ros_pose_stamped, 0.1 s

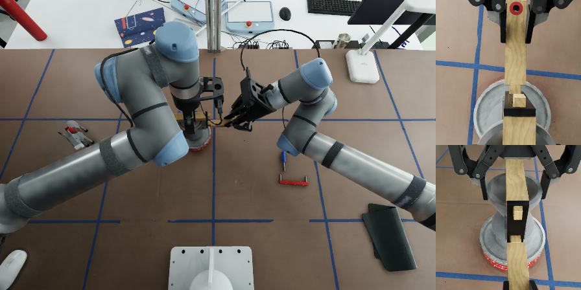R 535 -59 109, -4 69 -72, 100 6 0, 25. L 525 70 137, -1 5 -100, -100 -9 0, 81. Camera 227 -15 696, 35 -1 -94, -1 -100 1
right_pose: {position: {x: 0.5350, y: -0.0589, z: 0.1095}, orientation: {x: -0.637, y: -0.674, z: -0.257, w: 0.272}}
right_gripper: {position: 0.0250}
left_pose: {position: {x: 0.5248, y: 0.0697, z: 0.1367}, orientation: {x: -0.737, y: 0.676, z: 0.020, w: 0.015}}
left_gripper: {position: 0.0807}

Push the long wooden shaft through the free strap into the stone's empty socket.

right_pose: {position: {x: 0.5340, y: -0.0539, z: 0.1077}, orientation: {x: -0.638, y: -0.674, z: -0.256, w: 0.271}}
right_gripper: {position: 0.0000}
left_pose: {position: {x: 0.5247, y: 0.0697, z: 0.1367}, orientation: {x: -0.737, y: 0.676, z: 0.020, w: 0.014}}
left_gripper: {position: 0.0402}
